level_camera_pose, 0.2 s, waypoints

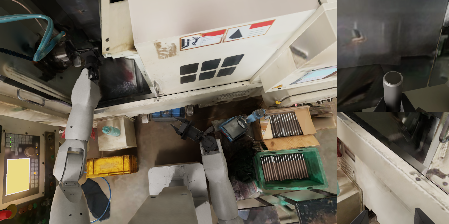R -36 883 143, -79 30 53, 52 -13 84, 37. L -489 832 552, -21 35 91, 12 94 -33, 10. Base. Head -10 52. Camera 1150, -8 97 22, 100 8 0
R491721286421530553552487584037 L378708388479535591512594467010 B500500500 E500500

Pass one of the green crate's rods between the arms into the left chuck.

R491721286421530553552487584038 L377708387480535592512594467000
